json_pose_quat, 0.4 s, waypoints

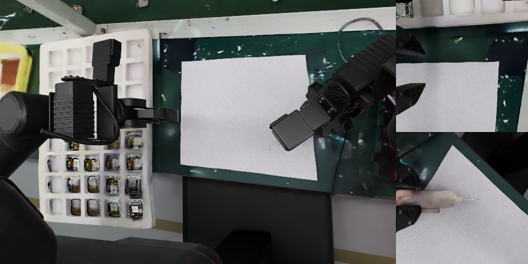R 229 -213 49, -15 22 -96, 81 59 1, 27. L 236 94 86, 7 -19 -98, 1 -98 19, 47. Camera 154 -194 717, 7 32 -95, 2 -95 -32
{"right": {"position": [0.229, -0.213, 0.049], "rotation": [0.119, -0.450, -0.883, -0.065], "gripper": 0.027}, "left": {"position": [0.236, 0.094, 0.086], "rotation": [0.095, 0.995, 0.007, 0.035], "gripper": 0.047}}

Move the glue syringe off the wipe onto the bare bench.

{"right": {"position": [0.217, -0.261, 0.047], "rotation": [0.121, -0.341, -0.931, -0.047], "gripper": 0.000}, "left": {"gripper": 0.046}}
